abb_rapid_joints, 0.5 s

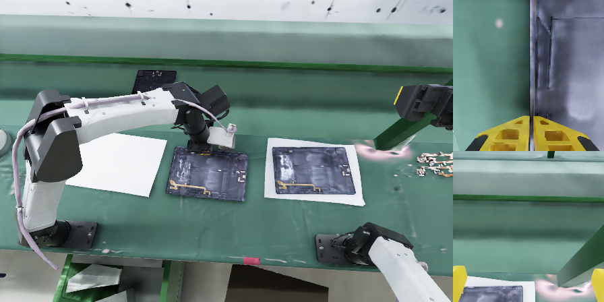R joints -18 51 65 -47 -14 -11, 272 -444 318, 85 -1 -53, 0 -100 2, 94. L joints -53 133 107 -58 6 40, 275 15 23, -1 -14 -99, -100 5 1, 2. Camera -18 -70 653, 41 3 -91, 5 -100 -1
T_ROB_R: MoveAbsJ [-18.3,50.6,64.5,-47.2,-14.4,-10.8], vmax, fine, tool0;
T_ROB_R: g_MoveTo 94.0;
T_ROB_L: MoveAbsJ [-52.6,133.2,107.0,-57.8,6.1,40.0], vmax, fine, tool0;
T_ROB_L: g_MoveTo 1.5;

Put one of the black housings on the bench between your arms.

T_ROB_L: MoveAbsJ [-52.6,132.8,105.0,-56.1,6.1,40.0], vmax, fine, tool0;
T_ROB_L: g_MoveTo 20.8;
